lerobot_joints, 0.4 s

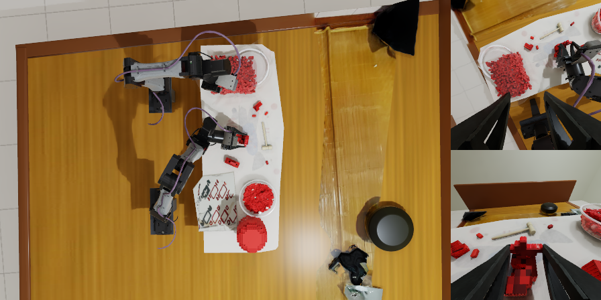R joints 60 128 61 34 66 31, 360 39 60, 96 -16 -23, -17 -99 -1, 47. L joints 2 76 85 -78 8 18, 277 262 262, 35 -13 -93, -30 -95 2, 50. Camera 351 1 1996, -4 0 -100, 100 -1 -4
{"right_j1.pos": 59.6, "right_j2.pos": 128.3, "right_j3.pos": 60.9, "right_j4.pos": 34.0, "right_j5.pos": 65.7, "right_j6.pos": 31.4, "right_grip.pos": 52, "left_j1.pos": 2.3, "left_j2.pos": 76.4, "left_j3.pos": 85.2, "left_j4.pos": -78.1, "left_j5.pos": 8.4, "left_j6.pos": 18.1, "left_grip.pos": 56}

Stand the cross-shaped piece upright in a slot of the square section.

{"right_j1.pos": 60.4, "right_j2.pos": 133.0, "right_j3.pos": 57.9, "right_j4.pos": 41.5, "right_j5.pos": 65.6, "right_j6.pos": 25.1, "right_grip.pos": 1, "left_j1.pos": 2.3, "left_j2.pos": 76.4, "left_j3.pos": 85.2, "left_j4.pos": -78.1, "left_j5.pos": 8.4, "left_j6.pos": 18.1, "left_grip.pos": 56}
